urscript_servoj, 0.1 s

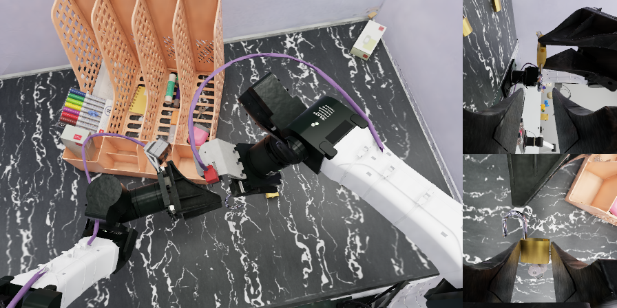R joints 30 102 94 -64 -35 -59, 294 -50 169, -7 62 -78, 100 9 -2, 37. L joints -22 106 39 63 61 -87, 278 8 154, 11 -99 -5, 3 -5 100, 35. Camera 146 -3 753, 34 -6 -94, -20 -98 -1
servoj([0.5227, 1.7887, 1.6348, -1.1106, -0.6183, -1.0346]) # right
rq_move(151) # right
servoj([-0.3881, 1.8560, 0.6847, 1.0932, 1.0697, -1.5210]) # left
rq_move(158) # left

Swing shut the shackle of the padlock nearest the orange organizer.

rq_move(255) # right
servoj([-0.4131, 1.8631, 0.7018, 1.0909, 1.0480, -1.5239]) # left
rq_move(155) # left
